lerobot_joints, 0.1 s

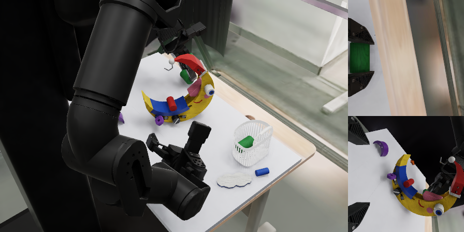R joints 44 -23 4 -92 -16 -12 54, 131 -118 103, 35 86 -37, 73 -50 -46, 106. L joints -30 30 -53 -75 71 45 32, 457 174 30, 37 -6 -93, -18 -98 -1, 56. Camera -320 -720 898, 45 58 -68, 79 -61 0
{"right_j1.pos": 43.8, "right_j2.pos": -22.5, "right_j3.pos": 4.0, "right_j4.pos": -92.3, "right_j5.pos": -16.5, "right_j6.pos": -11.5, "right_j7.pos": 53.7, "right_grip.pos": 98, "left_j1.pos": -29.9, "left_j2.pos": 30.1, "left_j3.pos": -53.4, "left_j4.pos": -75.2, "left_j5.pos": 70.8, "left_j6.pos": 44.9, "left_j7.pos": 32.4, "left_grip.pos": 52}

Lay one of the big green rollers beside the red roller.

{"right_j1.pos": 43.8, "right_j2.pos": -22.5, "right_j3.pos": 4.0, "right_j4.pos": -92.3, "right_j5.pos": -16.5, "right_j6.pos": -11.5, "right_j7.pos": 53.7, "right_grip.pos": 98, "left_j1.pos": -28.3, "left_j2.pos": 34.9, "left_j3.pos": -49.6, "left_j4.pos": -86.0, "left_j5.pos": 77.5, "left_j6.pos": 49.3, "left_j7.pos": 39.6, "left_grip.pos": 14}
